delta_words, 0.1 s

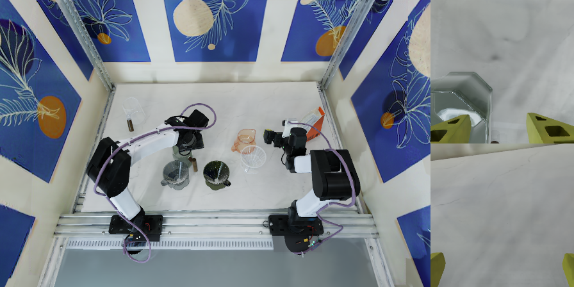R 267 868 593, -13 43 89, 99 14 8, 93. L -110 848 513, 3 93 37, 98 -10 16, 42. Camera 950, -1 85 52, 100 2 0

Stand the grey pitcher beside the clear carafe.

R right 0 L left 8 down 16 near 5 tipnear 2 tipleft 1 close 42
